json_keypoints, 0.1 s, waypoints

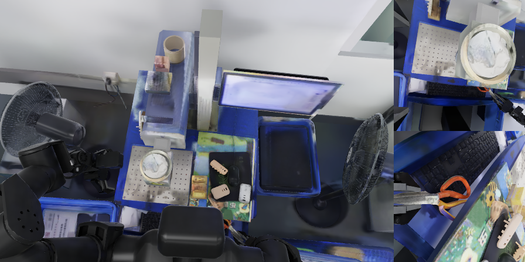R 93 -216 -58, 49 58 -65, 77 -64 0, 21. L 245 283 380, 5 -37 -93, -99 -13 0, 107. Camera 50 -12 1362, 36 2 -93, 9 -100 1
{"right": {"points": [34.2, -286.3, 20.0, 77.0, -203.3, -58.0, 108.2, -229.2, -57.9]}, "left": {"points": [239.0, 326.7, 491.6, 181.8, 274.4, 380.2, 307.3, 291.0, 380.0]}}

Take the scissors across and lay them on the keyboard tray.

{"right": {"points": [31.0, -281.0, 20.8, 87.9, -209.6, -57.7, 102.1, -223.8, -57.8]}, "left": {"points": [243.5, 320.7, 508.6, 187.1, 268.3, 396.9, 312.6, 284.0, 397.7]}}
